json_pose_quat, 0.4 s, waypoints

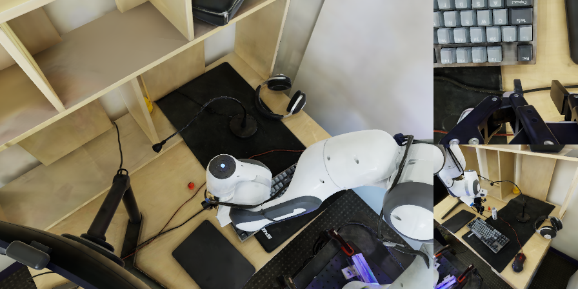R 537 133 69, 0 -1 -100, 17 98 -1, 38. Camera 327 341 1101, 34 -30 -89, -65 -76 1
{"arm": {"position": [0.537, 0.133, 0.069], "rotation": [0.002, 0.088, 0.996, -0.005], "gripper": 0.038}}

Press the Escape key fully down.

{"arm": {"position": [0.515, 0.128, 0.079], "rotation": [-0.001, 0.071, 0.997, 0.003]}}
